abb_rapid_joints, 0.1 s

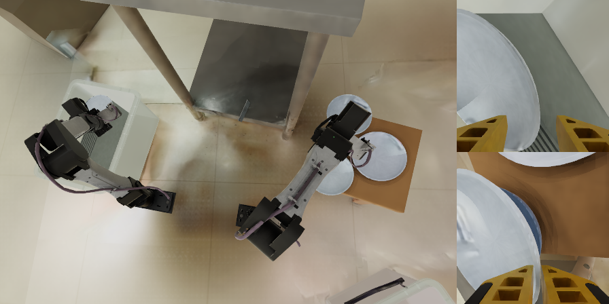R joints -30 82 63 -39 0 89, 315 -408 357, 47 -25 -85, -75 40 -53, 4. L joints 44 108 53 -5 -1 89, 289 524 200, 34 37 -87, -60 -62 -50, 36. Camera 31 -214 1126, 21 17 -96, 17 -98 -14
T_ROB_R: MoveAbsJ [-29.6,81.8,62.8,-39.2,-0.4,88.6], vmax, fine, tool0;
T_ROB_R: g_MoveTo 4.2;
T_ROB_L: MoveAbsJ [44.4,107.9,53.0,-5.3,-1.0,88.8], vmax, fine, tool0;
T_ROB_L: g_MoveTo 36.1;

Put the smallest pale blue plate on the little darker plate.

T_ROB_R: MoveAbsJ [-29.4,82.1,61.1,-37.8,0.2,88.0], vmax, fine, tool0;
T_ROB_R: g_MoveTo 0.0;
T_ROB_L: MoveAbsJ [44.6,111.0,53.5,-2.7,-0.3,88.6], vmax, fine, tool0;
T_ROB_L: g_MoveTo 36.3;
